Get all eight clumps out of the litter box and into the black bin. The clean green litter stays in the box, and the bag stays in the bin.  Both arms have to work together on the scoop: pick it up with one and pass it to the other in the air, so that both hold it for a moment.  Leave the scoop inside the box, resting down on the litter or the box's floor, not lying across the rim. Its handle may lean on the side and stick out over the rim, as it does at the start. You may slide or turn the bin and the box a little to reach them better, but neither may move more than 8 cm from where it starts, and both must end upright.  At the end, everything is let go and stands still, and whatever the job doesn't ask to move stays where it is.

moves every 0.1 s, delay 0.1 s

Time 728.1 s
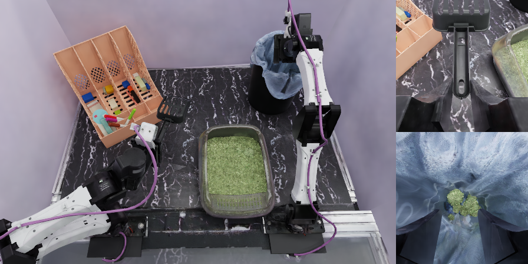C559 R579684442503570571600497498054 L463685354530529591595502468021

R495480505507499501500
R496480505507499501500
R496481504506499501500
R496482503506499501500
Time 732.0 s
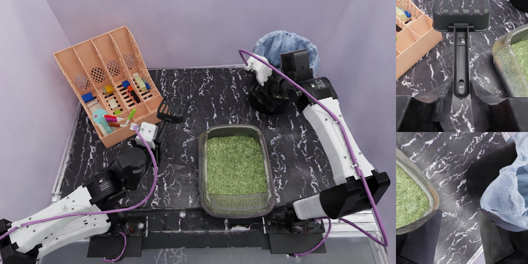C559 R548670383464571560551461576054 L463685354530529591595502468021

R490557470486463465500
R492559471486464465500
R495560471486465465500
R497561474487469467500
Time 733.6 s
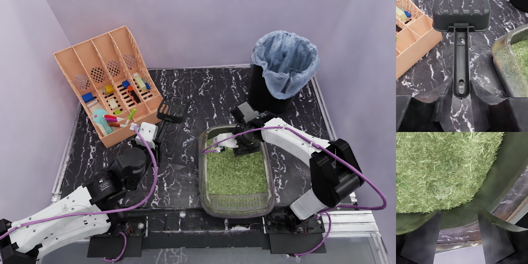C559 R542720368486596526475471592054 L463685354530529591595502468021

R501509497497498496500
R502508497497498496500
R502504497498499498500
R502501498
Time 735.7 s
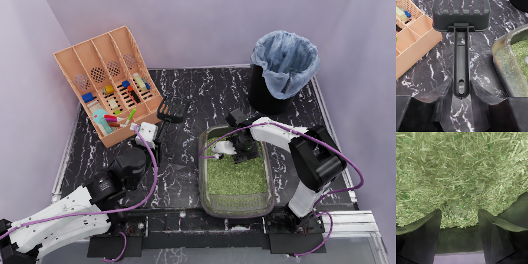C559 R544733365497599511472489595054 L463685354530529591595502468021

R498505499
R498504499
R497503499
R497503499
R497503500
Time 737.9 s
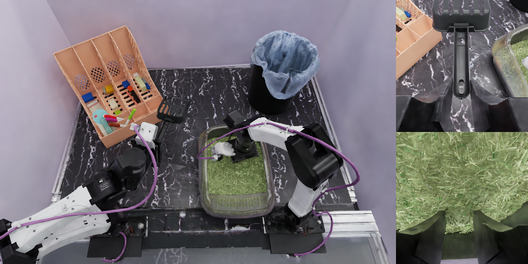C559 R544735364498600509473491596038 L463685354530529591595502468021

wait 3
R499493502502500501490
R498487504504500503490
R495472507509500506490
R493457511514500509490
R494435509513500509490
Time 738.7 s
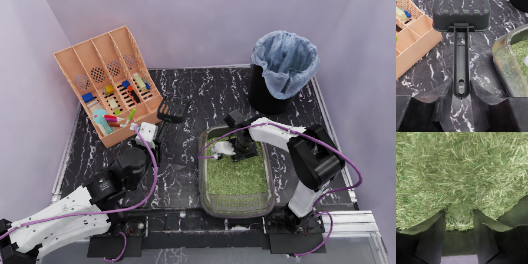C559 R543730365494599515474484595038 L463685354530529591595502468021

R496421506509500506490
R500416505505502505490
R504419502503504505490
R512432501502512509490
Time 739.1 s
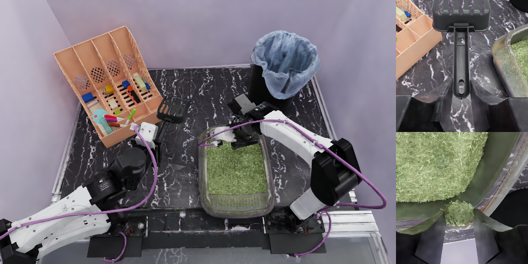C559 R540708370486595527476471592038 L463685354530529591595502468021

R517442503501518514490
R519450509503525521490
R517453516505529526490
R512453519508531530490
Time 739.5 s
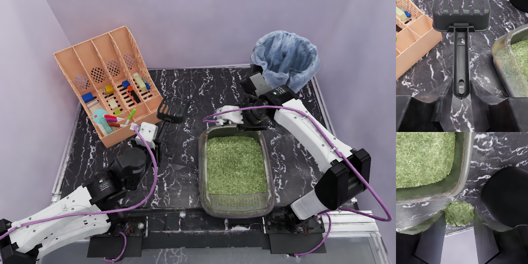C559 R545688374478591536501464593038 L463685354530529591595502468021

R509451523510532532490
R506448528512532533490
R505445532514533534490
R505442535516533535490
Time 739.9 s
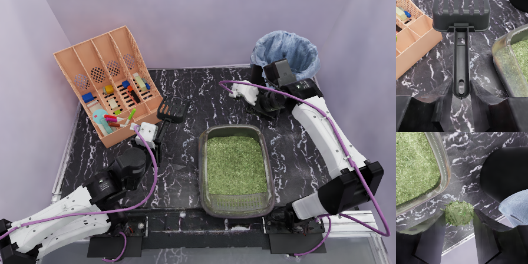C559 R550677379470581551541463583038 L463685354530529591595502468021

R505441536517533535490
R507440538518533534490
R509438540518533533490
R512440544518532532490
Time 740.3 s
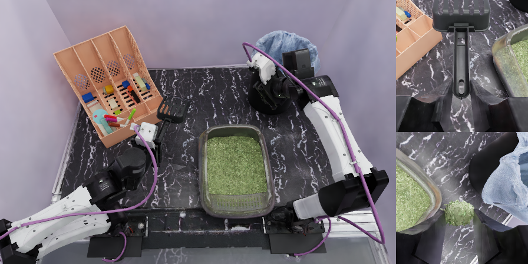C559 R553665387469566569574471560038 L463685354530529591595502468021

R516442547518533530490
R521450554516532526490
R525458560514531523490
R531469569512529519490
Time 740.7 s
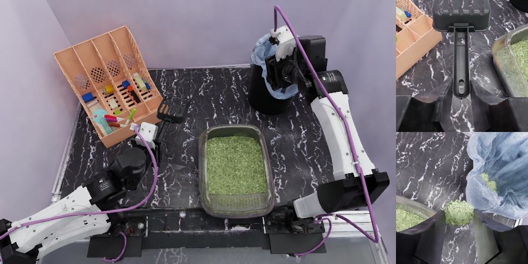C559 R557654397476552582592485537038 L463685354530529591595502468021

R537477573510527515490
R542485581508523509490
R546492585507520505490
R542506579503516502490
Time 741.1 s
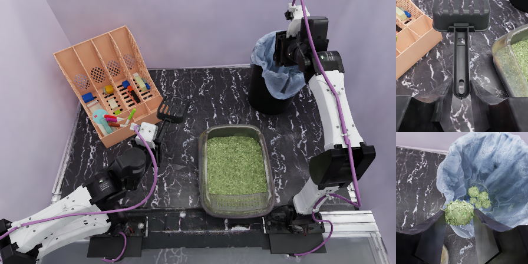C559 R567651421491547588599498511038 L463685354530529591595502468021

R538522567498513500490
R528540547491509499490
R520553533487507499490
R515556521485505499490
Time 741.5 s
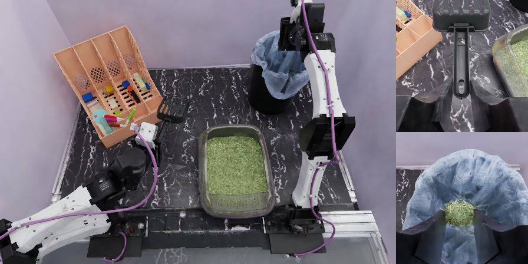C559 R575660438499551586600499502038 L463685354530529591595502468021

R512553515486504499490
R512539512490503499490
R512528509493503498490
R511512507497503498514
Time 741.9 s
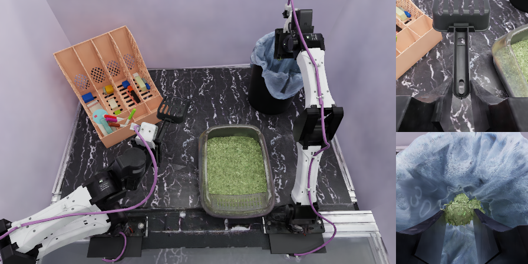C559 R576679442499566575600499501038 L463685354530529591595502468021

R511502506501502498512
R511498505502502498512
R510497504503502498500
R510497504502502499500
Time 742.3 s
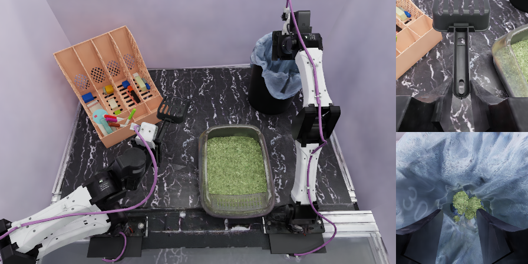C559 R576680443500567574600499501049 L463685354530529591595502468021

R510497504502502499500
R510496504503502499500
R507496504503502499500
R503497504
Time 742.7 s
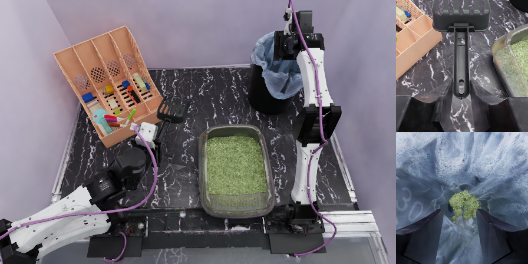C559 R578680443502567574600499499049 L463685354530529591595502468021

R499497503
R498497501
R498496500
R498497499
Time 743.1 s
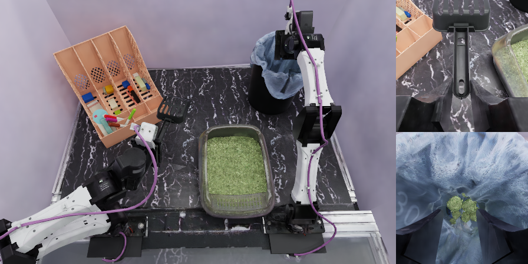C559 R579680444502566575600498498049 L463685354530529591595502468021

R498497499
R498497499
R498497498
R499497498
R499497498
R500496499
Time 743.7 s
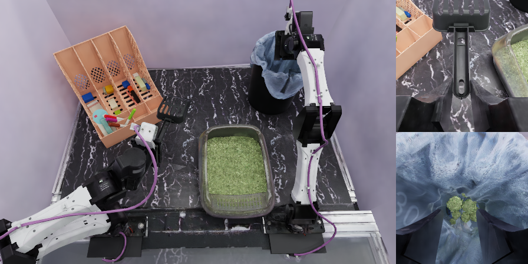C559 R579680444502566575600498498049 L463685354530529591595502468021

R499496499
R500497499
R499498499
R500499500
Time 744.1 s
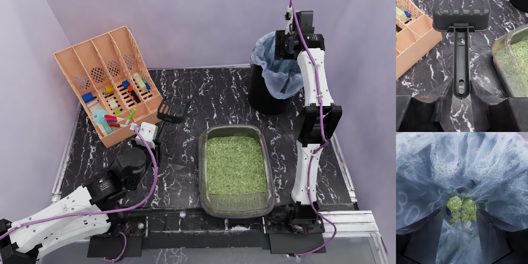C559 R579679444502565576600498498049 L463685354530529591595502468021

hold
R500502500
R500502500
R500502500
R500502500
R500502500
R500502500
R500502500
R499478495506500500500
R497453489512500499500
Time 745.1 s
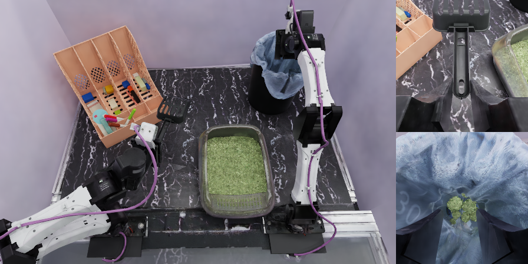C559 R579679443502565576600498498049 L463685354530529591595502468021

R495431482518499499493
R493410480525499500493
R484416471524497500494
R474433463520494500500
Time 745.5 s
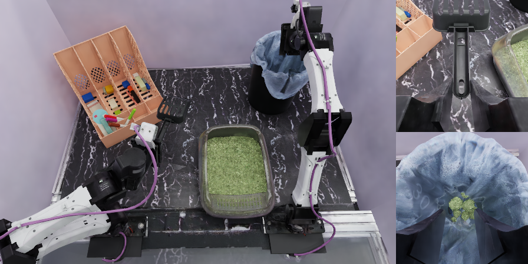C559 R578663437503555584600498498043 L463685354530529591595502468021

R460460451513491500500
R450477444508488501500
R448492441505488501500
R449498442503490501500
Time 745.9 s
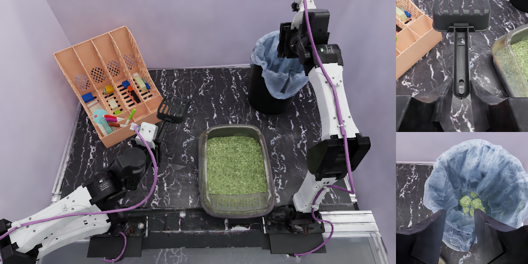C559 R567649419495544590600498507043 L463685354530529591595502468021

R454513446500493502500
R458526450496497502500
R464545456492502503500
R468557460488505503500
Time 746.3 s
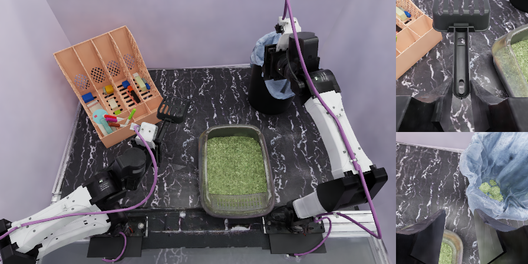C559 R550653396485545588598499518043 L463685354530529591595502468021

R471568463486509503500
R474573464485511503500
R475576464484512503500
R475575464485513504500
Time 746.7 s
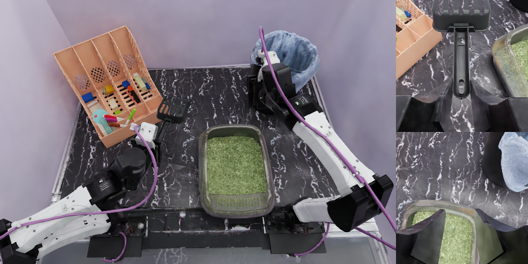C559 R540675381487560579599503515043 L463685354530529591595502468021

R478573470487513504500
R481573474489513504500
R488572484493511503500
R491572493496509502500
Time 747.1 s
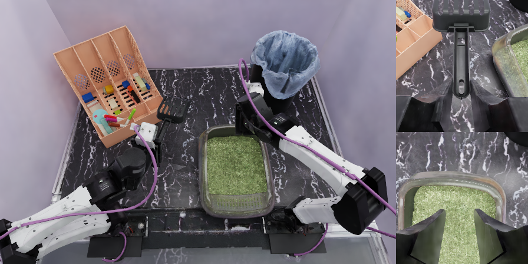C559 R534698370491570570600506507043 L463685354530529591595502468021

R494566501499507502500
R494559507501505502500
R494545509503504502500
R494533509504503501500
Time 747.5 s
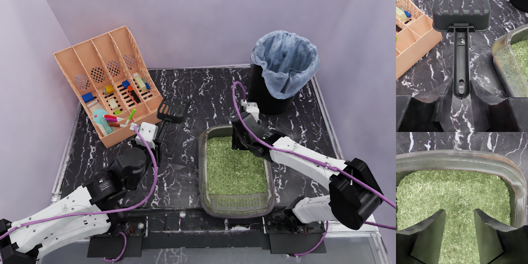C559 R534717368494573568600507502043 L463685354530529591595502468021

R494519509503502501500
R495511507
R498508505
R500509502
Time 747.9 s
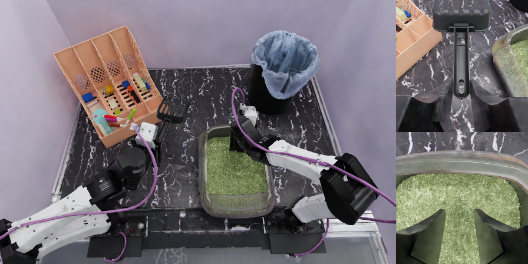C559 R533719370492570571600509502043 L463685354530529591595502468021

R501510500499502497500
R502511500498502497500
R502510499498501497500
R502507499
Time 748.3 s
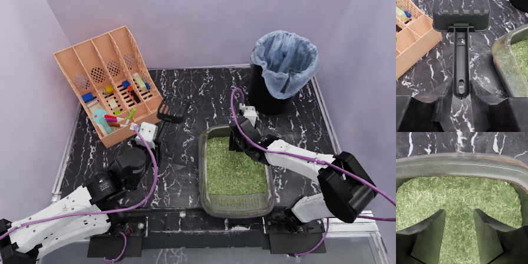C559 R533721370494571570600508501043 L463685354530529591595502468021

R501502499
hold
hold
R502514498497499497500
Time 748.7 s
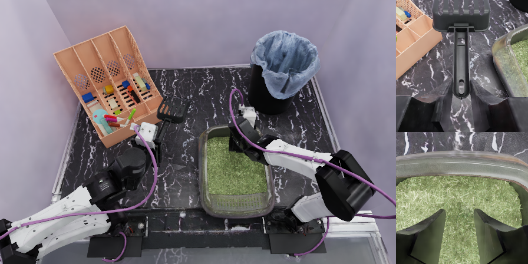C559 R533722370495571570600507500043 L463685354530529591595502468021

R504526497493497494500
R505534495491497492500
R506535493490497492500
R505525494493498494500
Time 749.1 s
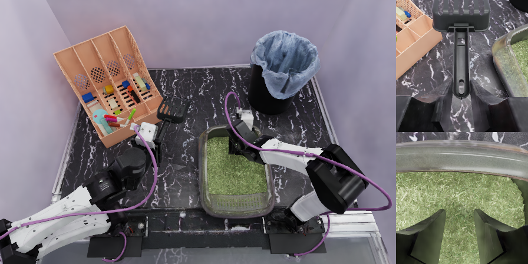C559 R534730369499576565600501500043 L463685354530529591595502468021

R503517496495498496500
R502509498497498498500
R501504499498498499500
hold
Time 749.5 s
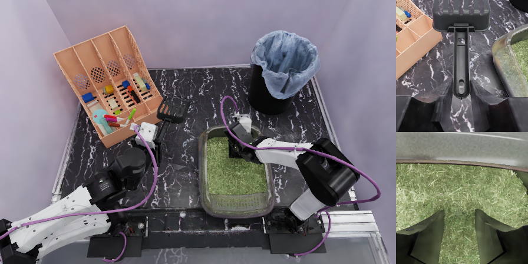C559 R535734368501578562600498500043 L463685354530529591595502468021

hold
R500501499499498499460
R500501499499498499460
R500501500499498499470
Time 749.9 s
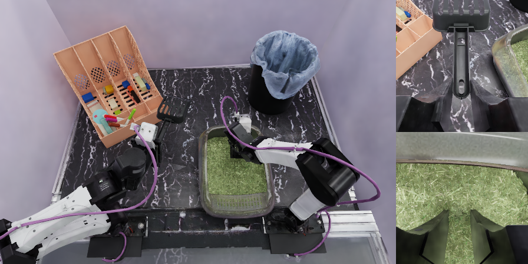C559 R535734368501578562600497501027 L463685354530529591595502468021

R500501500499499500474
R500501500499499500474
R500501499499499500474
R499500499
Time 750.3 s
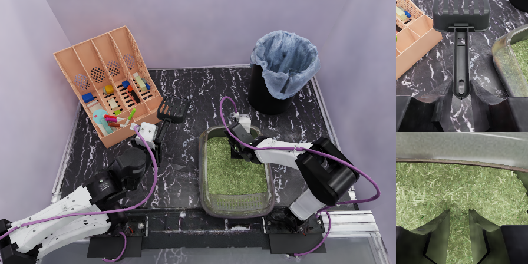C559 R535734368501579562600497502027 L463685354530529591595502468021

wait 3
R498494501501500502490
R497488503503500503490
R494472505507500507490
R492457508511500510490
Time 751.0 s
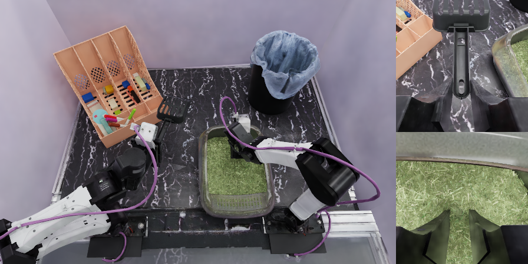C559 R534734368500579562600497503027 L463685354530529591595502468021

R493433508511500510490
R495417507509501507490
R499408507506501504490
R503405508506501502490
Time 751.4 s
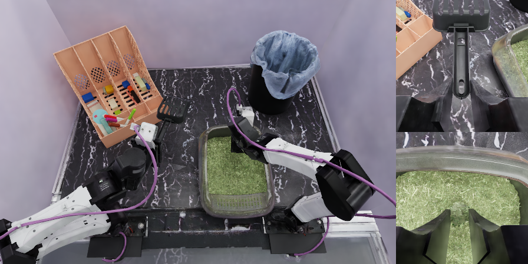C559 R531714371492571570600507504027 L463685354530529591595502468021

R516412513507499499490
R527419519508498497490
R534422528511496495490
R534420534514494495490
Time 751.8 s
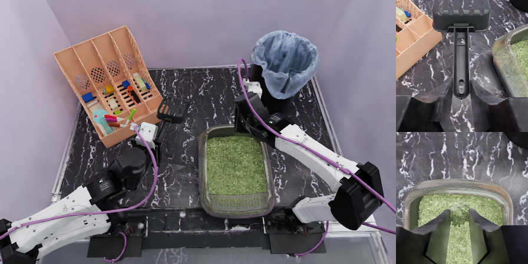C559 R535689378492565575600508505027 L463685354530529591595502468021

R532416537517492495490
R529415539518491496490
R529421543517491496490 L515502498499510500490
R528430546515492495490 L531504495499521500490
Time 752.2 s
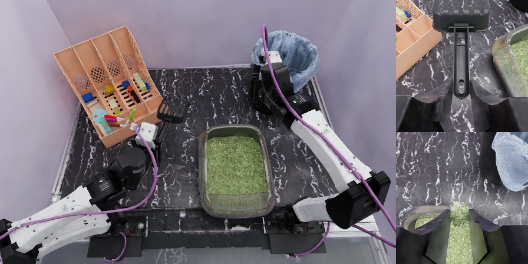C559 R546664391490551585599504509027 L464685354531529591594502467021

R531443550512494495490 L545506492498531501490
R532452552510496496490 L551507490499537501490
R536466557508499497490 L552510486499540502490
R540477560506502498490 L552510482499542501490
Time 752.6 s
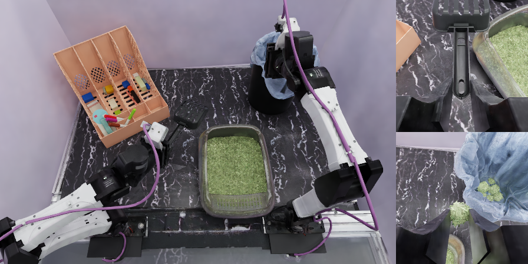C559 R556652407491545589599500510027 L474687352550533580584502446021

R543489564503506498490 L550512476499543501490
R545497567501508499490 L547515472499543501490
R539509560498508499490 L542517467500543501490
R533520550494507500490 L538519465500543501490
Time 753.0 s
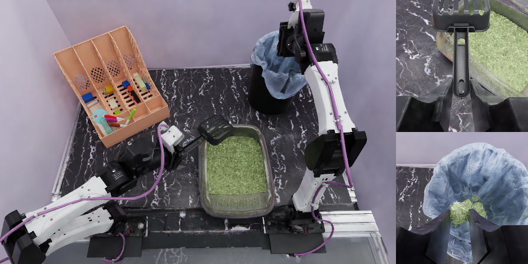C559 R572653431499545589600498502027 L488693346577538551555500417021

R522536533489504500490 L532518466500540501490
R514545522486502500490 L528516468501536501490
R508548512486501500490 L521511474501529500490
R506544508487500500490 L517506479502524499490
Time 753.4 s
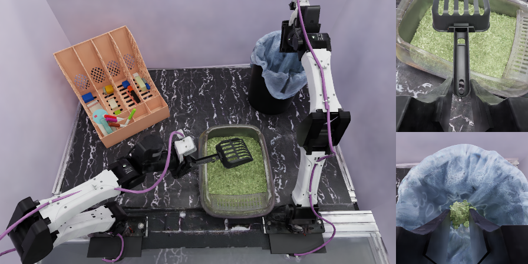C559 R577667441502556583600498499027 L495699339587542526529499404021

R505530506491500500490 L512501485502517498490
R505516505494500500490 L508496490502512497490
R504501503499501500524 L506493494502508496490
R504491501501501500524 L505492496502506496490
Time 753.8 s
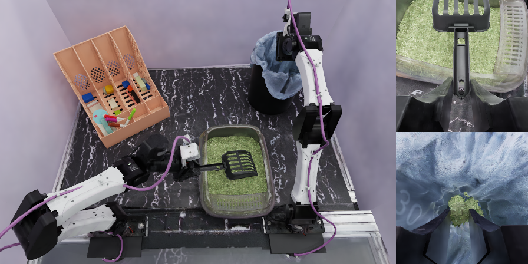C559 R577682444502567574600498499027 L498702335589543513516499401021

R504487499502501500522 L504493497502504497490
R504486500 L503494498502504497490
R504488501503501500500 L503495499501503498490
R504490501 L502496499
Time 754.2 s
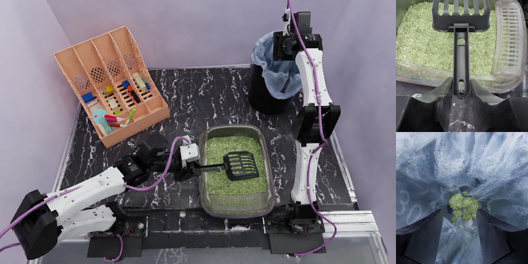C559 R577681443502567574600498499049 L499701334590541511512500401021

R504492501 L501498500
R503492501 L500498501
R501494501 L500499502
R500497500 L500499502
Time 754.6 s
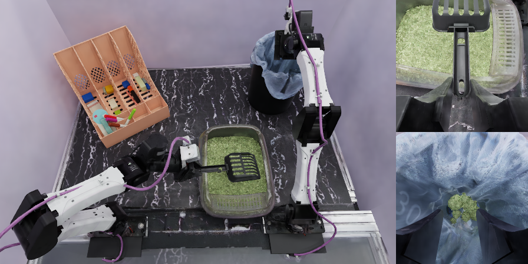C559 R578680444503566575600498499049 L499700333591541510511500401021

L500499502
hold
hold
hold
hold
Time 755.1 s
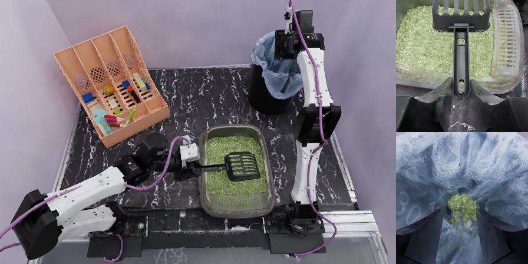C559 R579679444503566575600498498049 L499700334591540510511500401021

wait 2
R498474494507500500500 L498507502500500504490
R497450488514500500500 L497513504499501508490
R495427481520499500500 L497520503499501512490
R493404478526499500500 L496526501498501515490
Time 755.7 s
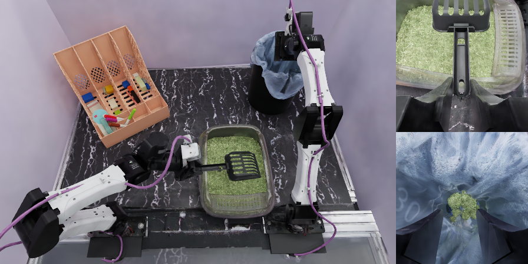C559 R578677440503565576600498498049 L500701335590543509510500401021

R484405468527496500500 L496529498498501516490
R476423459522494500500 L496528497498500515490
R466454443514491501500 L497524496498500513490
R455469436510488501500 L497521495499500511490
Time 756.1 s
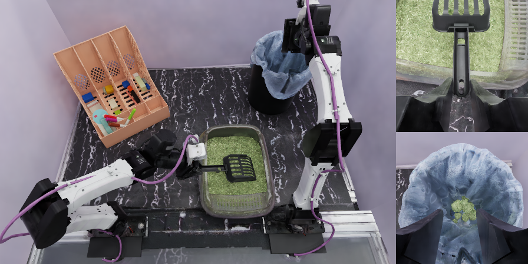C559 R577653430502547588600498499049 L499707336584553509511500401021

R449480430507485501500 L497517496499500508490
R448480428506484501500 L497514496500500506490
R455487435500485500520 L497512496499500505490
R462497442494485498520 L497511495500501504490
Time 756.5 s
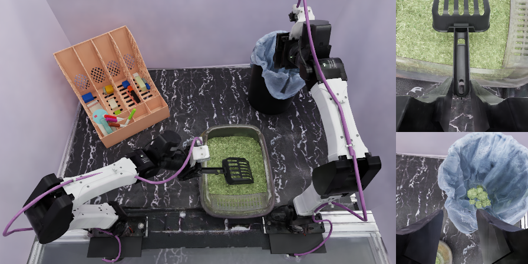C559 R561645404488541591599498514054 L499711337581558509511500401021

R473510456489488497524 L497509495499501503490
R480523464485490496511 L497508494499501503490
R487522477488493497507 L497508494499501503490
R492515484492495497500 L497508494499501503490
